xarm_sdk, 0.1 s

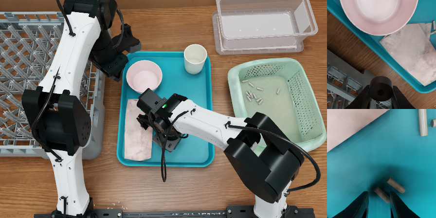R 237 3 23, 1 0 -100, 82 -57 0, 21. L 392 158 158, -13 -11 -99, -70 -70 17, 21. Camera 9 19 868, 36 1 -93, -2 -100 -1
right.set_servo_cartesian([236.6, 2.5, 22.5, 179.8, -0.5, 55.0])
right.set_gripper_position(195)
left.set_servo_cartesian([392.0, 157.5, 157.8, 170.5, 0.8, -45.1])
left.set_gripper_position(192)

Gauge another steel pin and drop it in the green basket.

right.set_servo_cartesian([244.2, 0.3, 38.4, 177.6, -2.2, 82.6])
right.set_gripper_position(152)
left.set_servo_cartesian([391.9, 157.4, 157.9, 170.5, 0.8, -45.1])
left.set_gripper_position(0)
